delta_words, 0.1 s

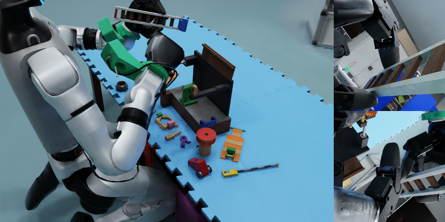R -53 410 764, -28 54 79, 31 -73 61, 41, tips 4 61 127, 1 110 120, -42 46 51. L -15 342 814, 73 -3 -69, -20 95 -26, 31, tips -6 -69 129, -7 -108 124, -46 -48 60. Camera 655, 0 62 79, 100 0 0

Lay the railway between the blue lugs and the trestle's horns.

R right 3 up 14 near 2 tipaway 3 cw 5 tipright 6 open 7t500501500i500499500m500500500 L right 0 close 31i500500500
